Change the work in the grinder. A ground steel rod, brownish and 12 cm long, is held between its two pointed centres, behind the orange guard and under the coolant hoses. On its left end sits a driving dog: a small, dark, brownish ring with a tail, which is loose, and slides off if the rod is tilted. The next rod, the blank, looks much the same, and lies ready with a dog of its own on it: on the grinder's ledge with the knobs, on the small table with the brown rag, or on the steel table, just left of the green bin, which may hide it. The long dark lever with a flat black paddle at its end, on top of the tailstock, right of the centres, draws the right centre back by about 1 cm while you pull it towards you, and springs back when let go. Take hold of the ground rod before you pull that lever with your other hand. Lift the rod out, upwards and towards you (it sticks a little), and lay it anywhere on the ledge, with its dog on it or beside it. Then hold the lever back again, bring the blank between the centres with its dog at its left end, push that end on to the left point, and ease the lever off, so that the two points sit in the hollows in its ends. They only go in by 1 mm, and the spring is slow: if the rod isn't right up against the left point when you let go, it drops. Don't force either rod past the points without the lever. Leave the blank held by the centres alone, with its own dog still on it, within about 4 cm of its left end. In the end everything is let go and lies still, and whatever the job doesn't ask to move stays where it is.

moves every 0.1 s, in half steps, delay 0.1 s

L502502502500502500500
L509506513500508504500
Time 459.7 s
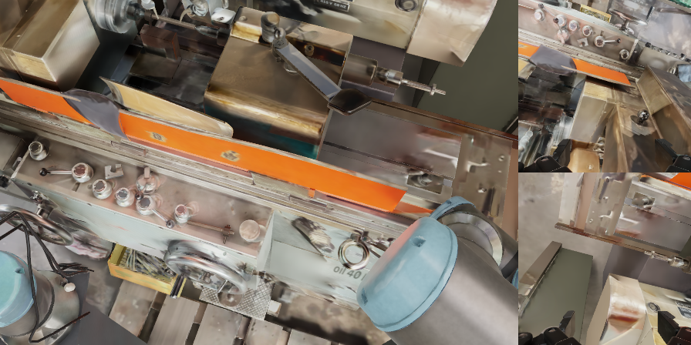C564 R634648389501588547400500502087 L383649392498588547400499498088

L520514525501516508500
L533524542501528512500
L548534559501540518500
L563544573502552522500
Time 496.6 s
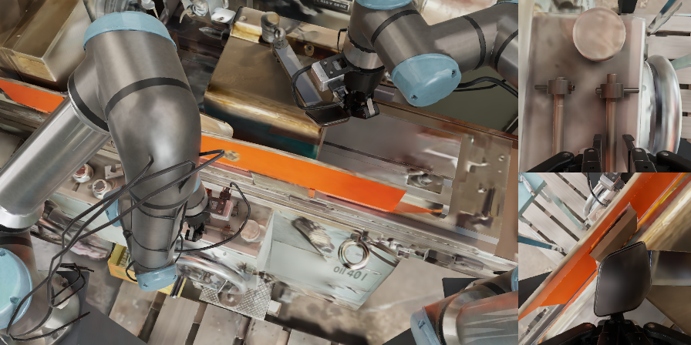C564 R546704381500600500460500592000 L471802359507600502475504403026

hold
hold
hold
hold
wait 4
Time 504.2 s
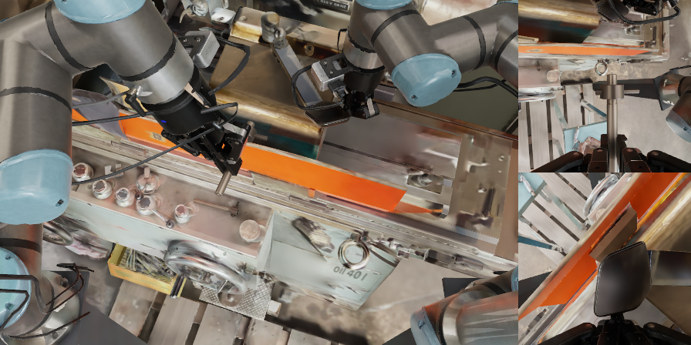C564 R546704381500600500460500592000 L494659330538591485585459468012

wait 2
L505506512500496500490
L515522543502482500490
L528546590502462500490
L534574651504438500490
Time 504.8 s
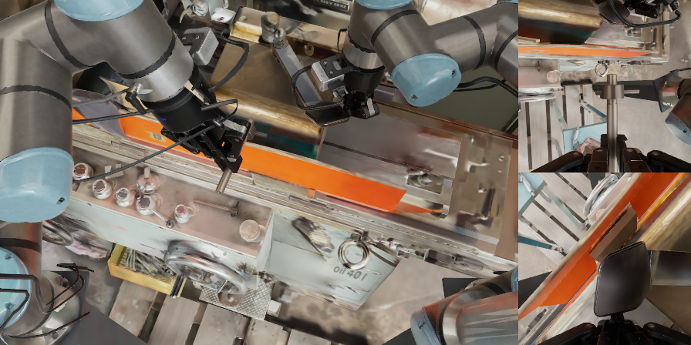C564 R546704381500600500460500592000 L495660332539591486586459470012

L529606713504414500490
L521590682504428500490
L503610723504412498490
L472628759506398496490
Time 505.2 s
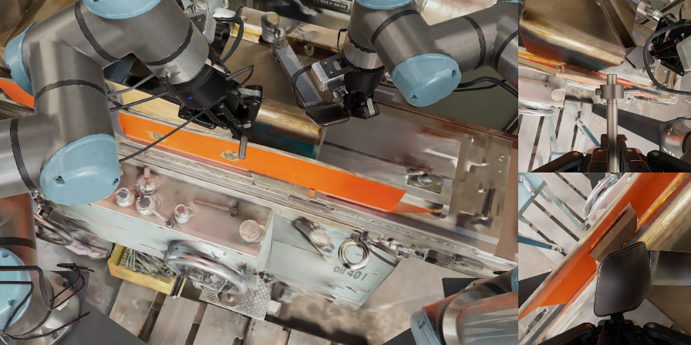C564 R546704381500600500460500592000 L499669352541591499591459496011

L469606712504416496490
L433624746506400494490
L441592682504426494490
L403612712507410492490
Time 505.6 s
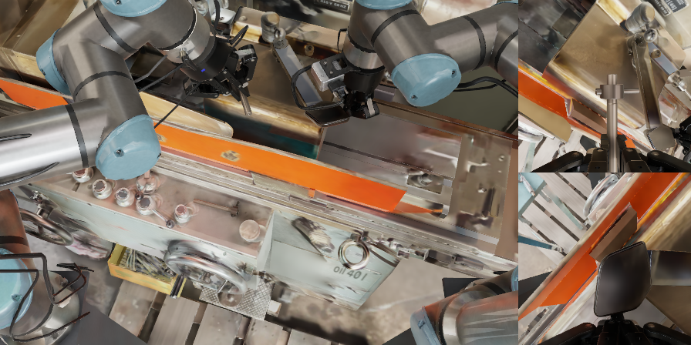C564 R546704381500600500460500592000 L495682380540590517586457529011

L364626731507396490490
L381604688507414490490
L346612696509406489490
L325612684509406489490
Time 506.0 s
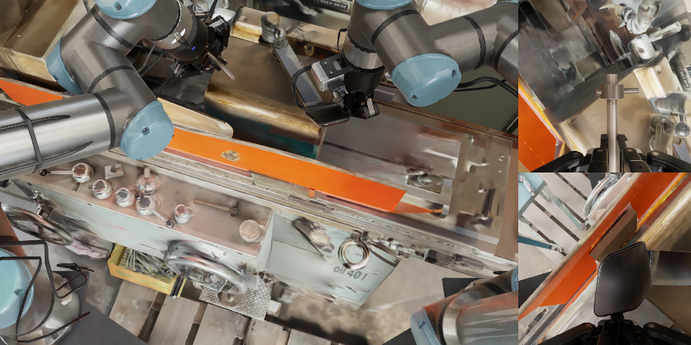C564 R546704381500600500460500592000 L481697408532588535564452560011

L356588640507426490490
L345586628509428491490
L356576604507436490490
L378562580507448492490
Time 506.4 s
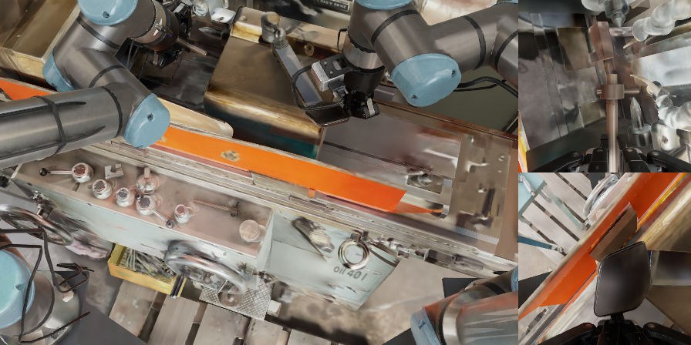C564 R546704381500600500460500592000 L465707424524586546542448574011

L412544554504464494490
L446528530502478498490
L471516516502488500490
L485510507
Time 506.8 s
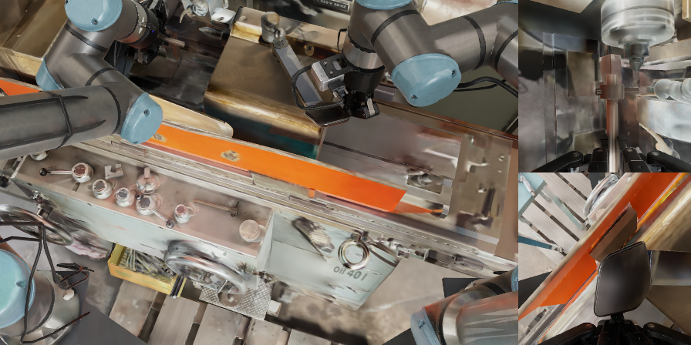C564 R546704381500600500460500592000 L453712432517584551527446580012

L492506503
L496504500
L496504500
hold
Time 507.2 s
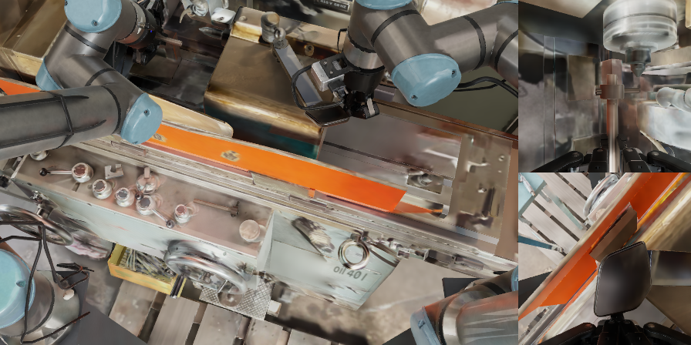C564 R546704381500600500460500592000 L452713433516584552526445580012

hold
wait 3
L505504510
L509508521
L512512531
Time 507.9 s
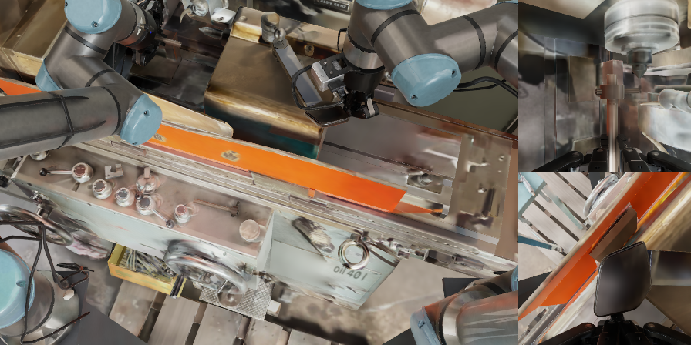C564 R546704381500600500460500592000 L451714433516584552526446580012

L515512537
L515514541
L515514543
L515516543
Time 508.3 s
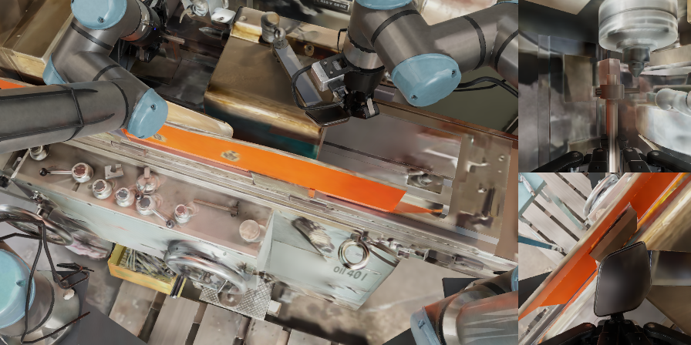C564 R546704381500600500460500592000 L453715437516584552526446580012

L515516543
L514512535
L512512533
L512510531
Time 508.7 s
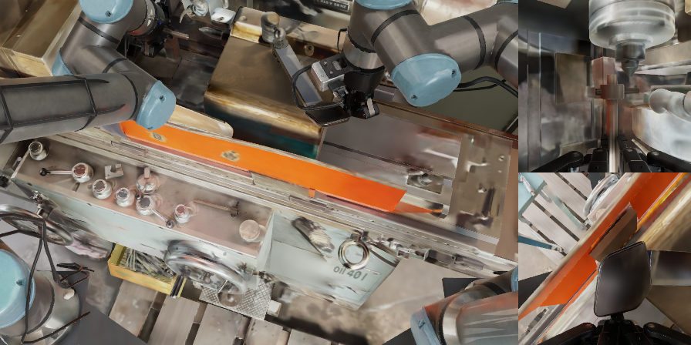C564 R546704381500600500460500592000 L454717442516584552526446580012

L510510527
L510510527
L508510525
L508510525
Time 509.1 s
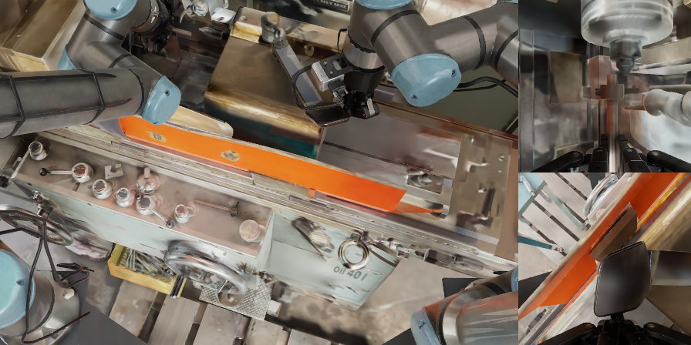C564 R546704381500600500460500592000 L455719445516584552526446580012

L507508521
L507506519
L507506519
L507506517
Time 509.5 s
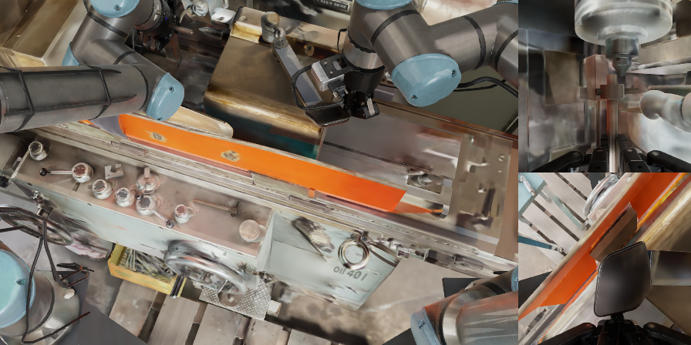C564 R546704381500600500460500592000 L456720447516584552526446580012

L507506517
L507504515
L505502512
L505502510
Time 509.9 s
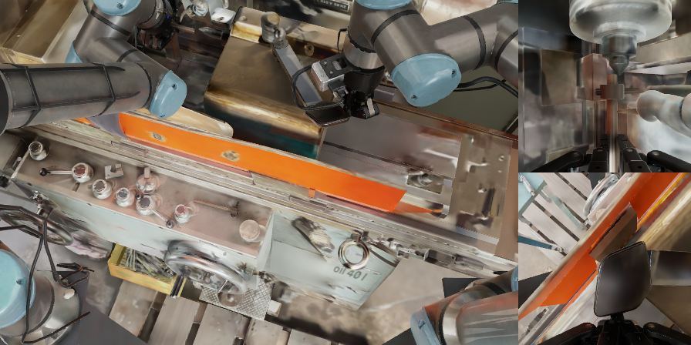C564 R546704381500600500460500592000 L457721449516584552526446580012

L505502510
L505502510
L505502510
L503502510
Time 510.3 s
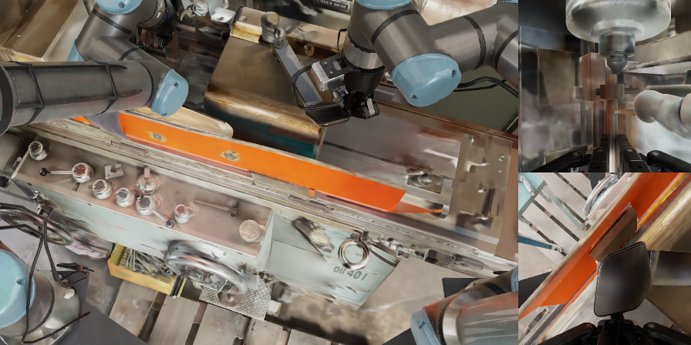C564 R546704381500600500460500592000 L457722450516584552526446580012

L503502510
L503502510
L503502508
L503502508
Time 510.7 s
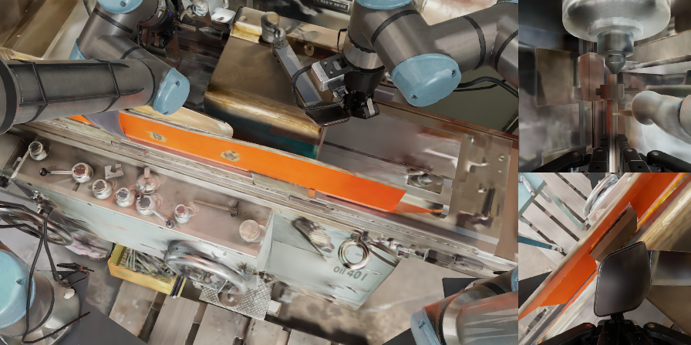C564 R546704381500600500460500592000 L457722451516584552526446580012

L503502508
L502500506
L500500506
L498498504
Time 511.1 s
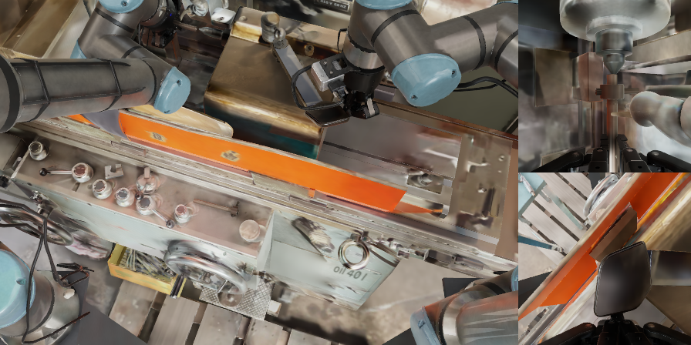C564 R546704381500600500460500592000 L458723452516584552526446580012

L496498504
L496498504
L498498504
L498498504
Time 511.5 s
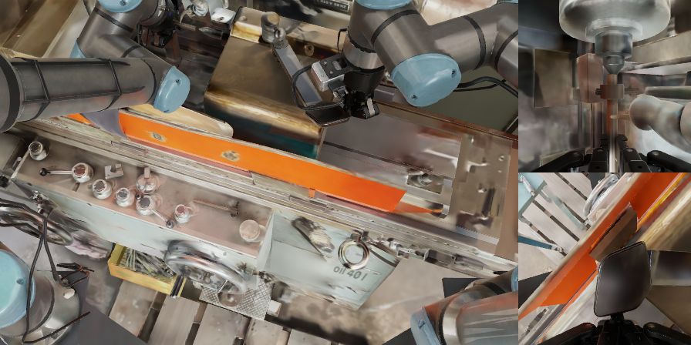C564 R546704381500600500460500592000 L457723452516584552526446580012

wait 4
R510500507500496500500
R517500513500488500500
R519500515500488500500
R523500520500484500500
R525500522500484500500
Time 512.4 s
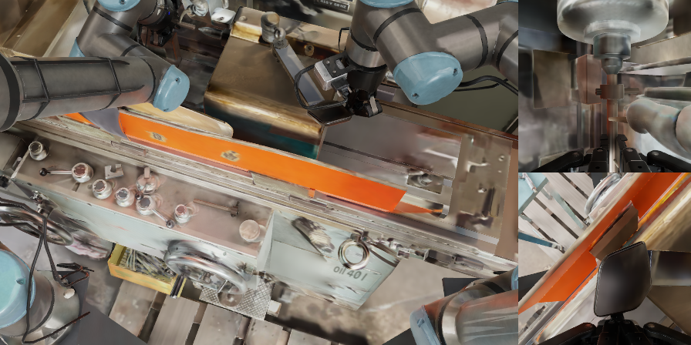C564 R548704382500600500456500590000 L457722452516584552526446580012

R523500522500484500500
R523502522500484500500
R523500522500484500500
R521500521500484500500
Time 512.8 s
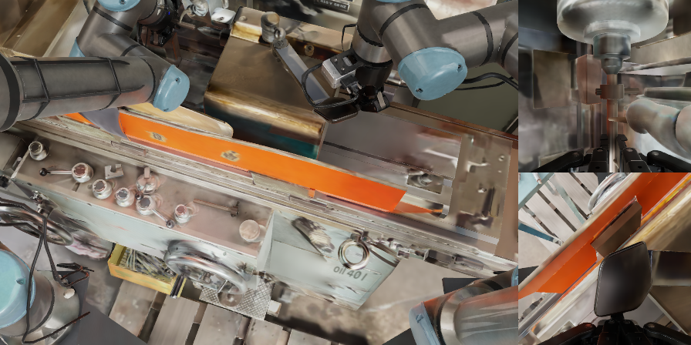C564 R550704384500600500451500587000 L457722452516584552526446580012

R519500521500486500500
R517500519500486500500
R515500519500488500500
R515500517500490500500
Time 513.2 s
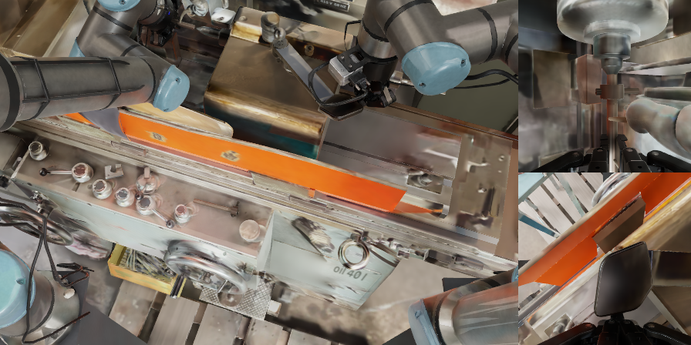C564 R553704387500600500445500583000 L457722452516584552526446580012

R513500515500490500500
R513500515500492500500
R511500513500492500500
R509500511500494500500
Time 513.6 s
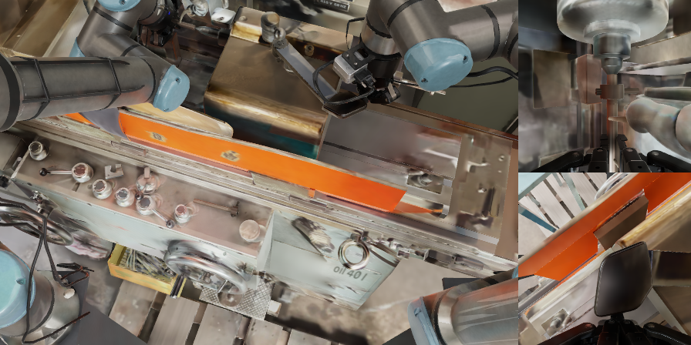C564 R554704388500600500442500581000 L457722452516584552526446580012

R507500511500494500500
R507500511
R507500511500494500500
R505500510
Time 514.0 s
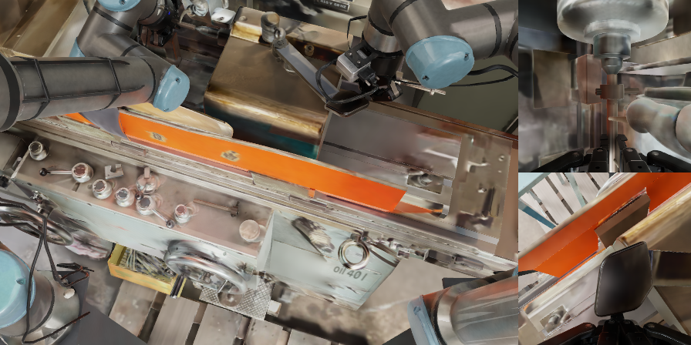C564 R555704389500600500440500580000 L457722452516584552526446580012

R505500508
R505500508500496500500
R505500508
R505500508500494500500
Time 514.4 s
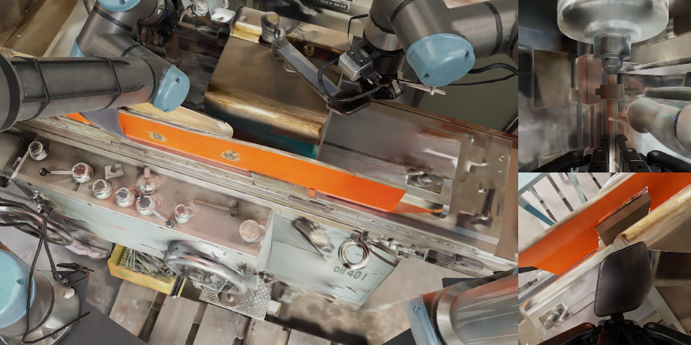C564 R556704390500600500438500579000 L457722452516584552526446580012

R505500508
R507500509
R507500509500496500500
R507500511500496500500
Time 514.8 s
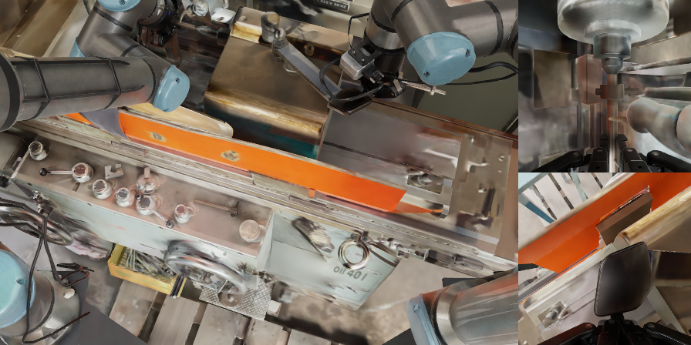C564 R556704391500600500437500577000 L457723452516584552526446580012

R505500508
R504500506
R502500504
R502500504
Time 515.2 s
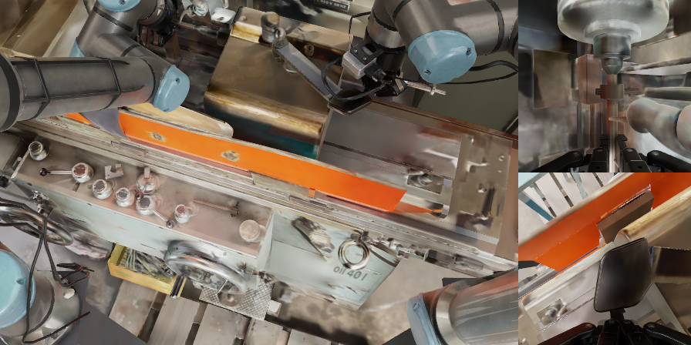C564 R557704391500600500436500577000 L457723452516584552526446580012

hold
hold
hold
hold
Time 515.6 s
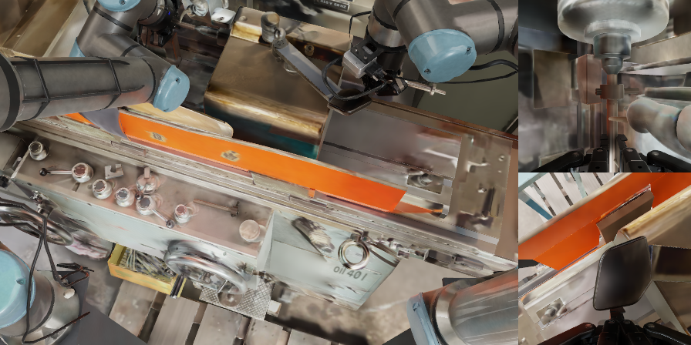C564 R557704392500600500436500576000 L457723452516584552526446580012

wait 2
L500500500500498502515
L500500500500498502515
L500500500500498502515
L500498500500500500515
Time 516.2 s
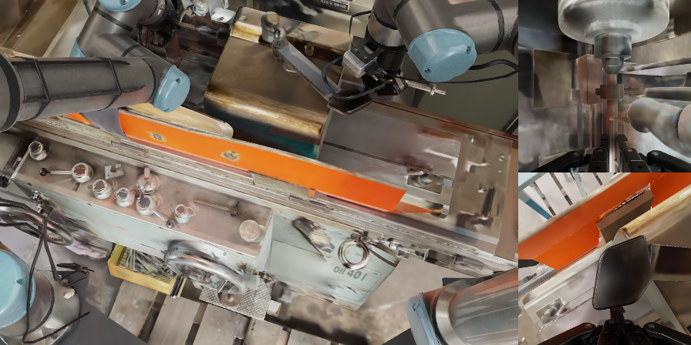C564 R557704392500600500436500576000 L457723452515584552526446580019

L502498500500500500508
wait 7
R500488500 L496490494
R502476500 L495480488
R502476500 L495482488
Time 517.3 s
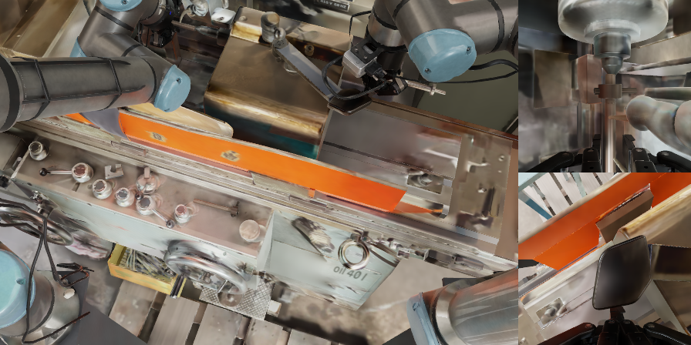C564 R557703392500600500436500577000 L457722452516584552526446580026

R502468502 L493478483
R502462502500498500500 L493474479
R502470502 L493478483
R502468502 L493474481
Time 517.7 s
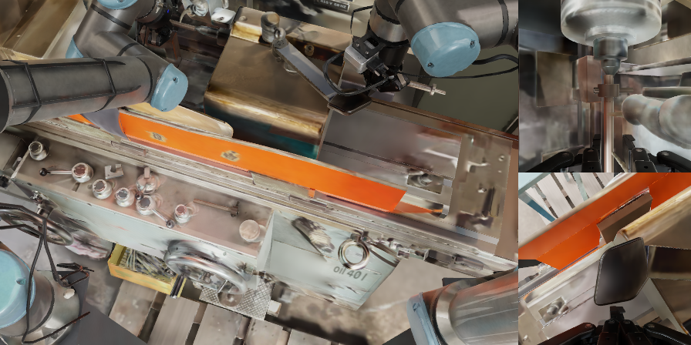C564 R557700392500600500435500576000 L456719450516584552526446580026

R502468504 L492472477
R502468504 L492472477
R502468504 L490470473
R502468504 L490468471
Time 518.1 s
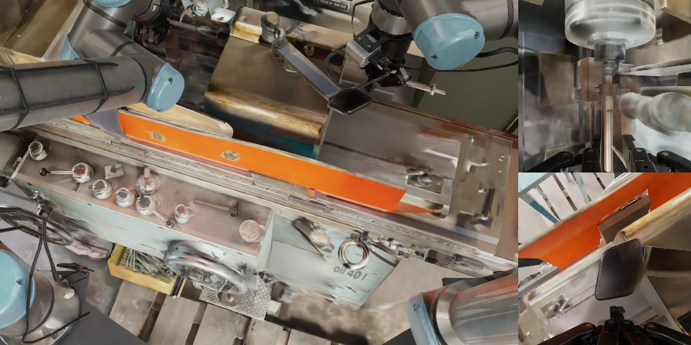C564 R557697392500600500435500576000 L456715448516584552526446580026

R502470502 L488466469
R502472502 L490468471
R502472502500498500500 L490468471
R502472502 L490468469
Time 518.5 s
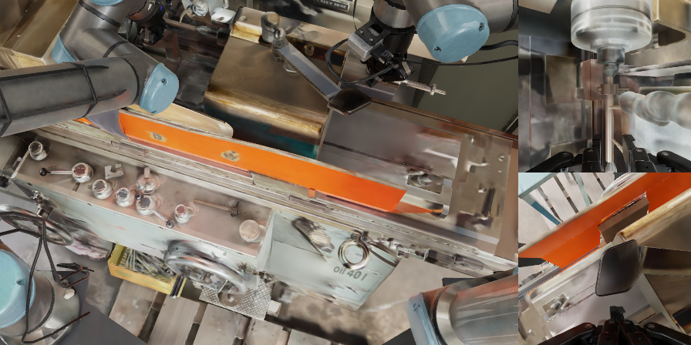C564 R557693392500600500435500576000 L455711444516584552526446580026

R502472502 L488468469
R502474502 L488468469
R502480502 L490478477
R502486502 L493486483
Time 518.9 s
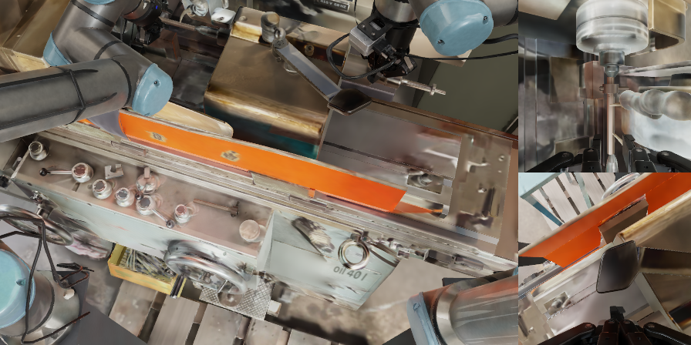C564 R557690392500600500434500575000 L454706441516584552526446580026

R502492502 L495494490
R502494502 L496498494
R502496502 L498500496
L498502498
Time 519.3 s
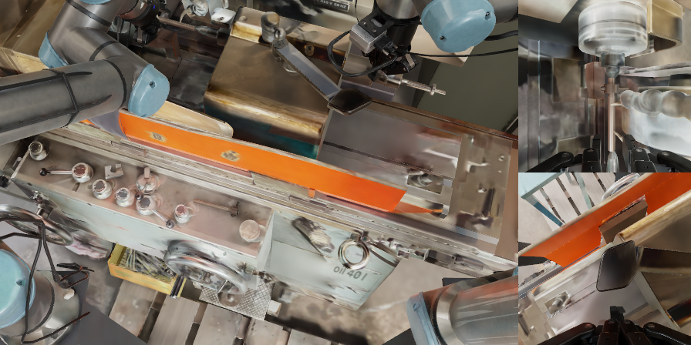C564 R557689393500600500434500575000 L453705440516584552526446580026

hold
hold
hold
hold
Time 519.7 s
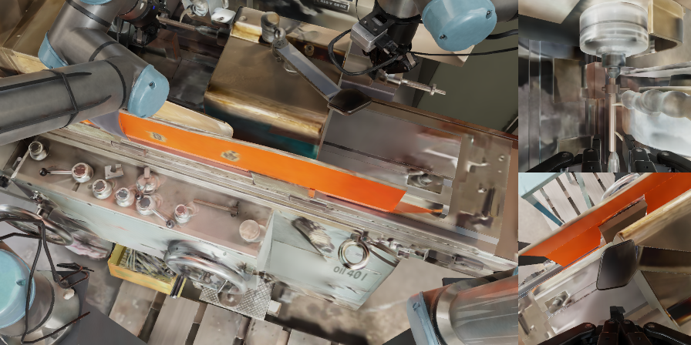C564 R557689393500600500434500575000 L453706440515584552526446580026

hold
hold
hold
hold
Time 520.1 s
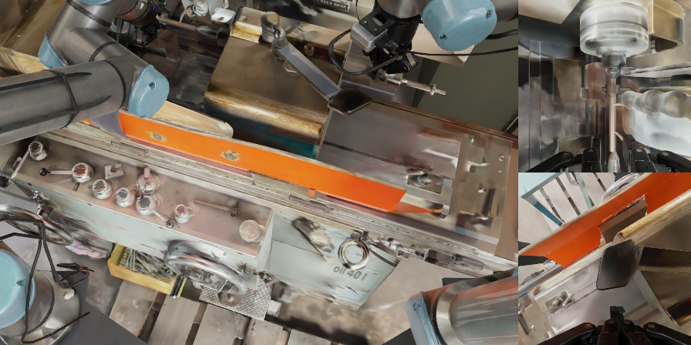C564 R557689393500600500434500575000 L453706440515584552526446580026

hold
hold
hold
hold
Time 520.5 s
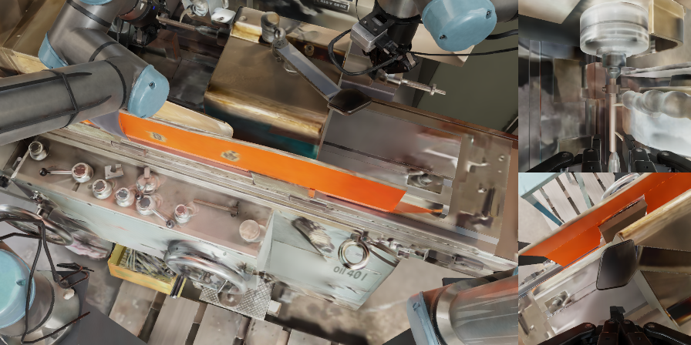C564 R557689393500600500434500575000 L453706440515584552526446580026

done
